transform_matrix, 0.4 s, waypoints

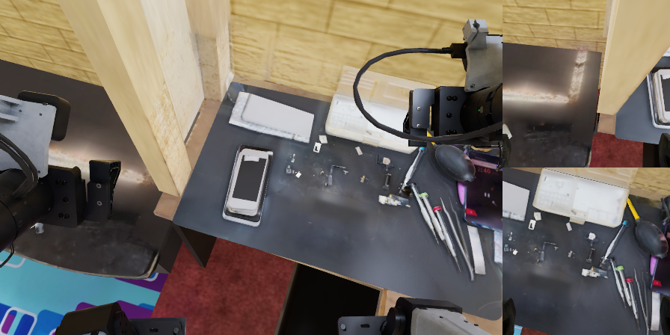R 258 -252 261, 40 -1 -91, -5 -100 -1, 98. L 203 227 284, 72 -12 -69, -18 -98 -2, 98. Camera 0 15 703, 42 -1 -91, -2 -100 0
right matrix: 0.913 -0.047 0.405 0.258 -0.046 -0.999 -0.014 -0.252 0.405 -0.006 -0.914 0.261; gripper: 0.098
left matrix: 0.674 -0.177 0.717 0.203 -0.132 -0.984 -0.118 0.227 0.727 -0.015 -0.687 0.284; gripper: 0.098

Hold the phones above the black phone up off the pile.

right matrix: 0.908 -0.144 0.394 0.241 -0.131 -0.990 -0.061 -0.221 0.399 0.004 -0.917 0.214
left matrix: 0.806 -0.340 0.485 0.166 -0.314 -0.939 -0.139 0.136 0.503 -0.040 -0.863 0.238
